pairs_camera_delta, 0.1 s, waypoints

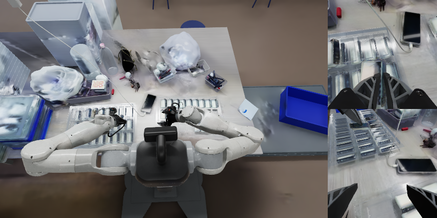R -13 60 1177, -70 10 70, 31 -85 43, 78. L -286 69 1192, 17 -6 98, 98 11 -16, 6. Camera 1232, -2 -46 -89

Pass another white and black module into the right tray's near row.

R: position x=-33 y=-2 z=-12 rotation rx=+0.0 ry=-0.8 rz=+0.6 grip=+1 | L: position x=+42 y=-4 z=-3 rotation rx=+0.5 ry=+0.5 rz=-1.1 grip=-6
